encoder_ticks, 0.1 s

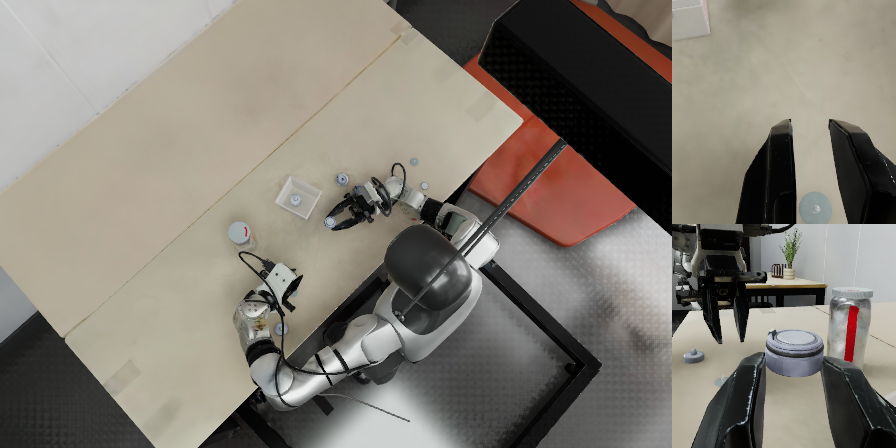R joints -21 -22 22 17 37 -21 64, 263 2 98, 19 96 19, 98 -19 -2, 25. L joints -44 92 -66 -4 -56 -14 -55, 230 145 73, 11 -80 -59, -99 -14 1, 18. Camera -24 255 1392, 21 -19 -96, -67 -74 0
1812,1799,2300,2247,2467,1812,2771,25,1548,3100,1299,2001,1405,1889,1428,18

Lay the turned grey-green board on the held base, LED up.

1812,1799,2300,2247,2467,1812,2771,0,1620,3106,1275,2098,1397,1759,1398,18
